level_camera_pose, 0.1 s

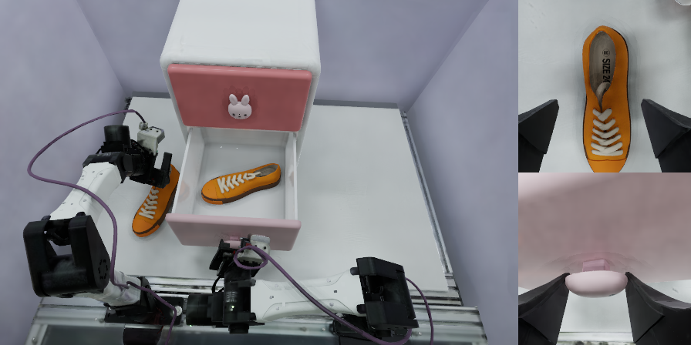R -46 715 229, -3 25 97, 95 32 -5, 57. L -303 781 463, 19 81 56, 95 -1 -32, 88. Camera 894, 2 85 52, 100 -2 0
R488679307497525597595532495057 L424695366519581556595499468088

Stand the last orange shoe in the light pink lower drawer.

R488679307497525597595532495051 L425698363520583551595496469088
